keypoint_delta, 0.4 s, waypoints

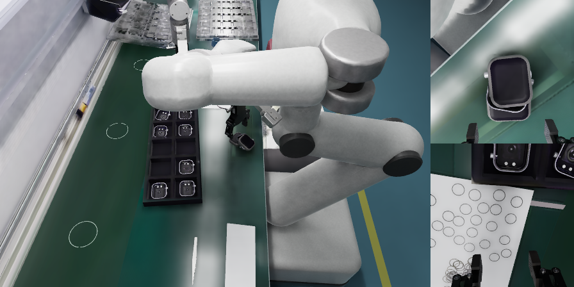R -111 700 908, 0 100 0, -98 0 -20, 47. L 74 758 701, 4 100 1, -67 3 -74, 66. Camera 818, 0 77 64, 100 0 0

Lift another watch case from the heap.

R500500500504500501495500499 L515488484523499492503500484
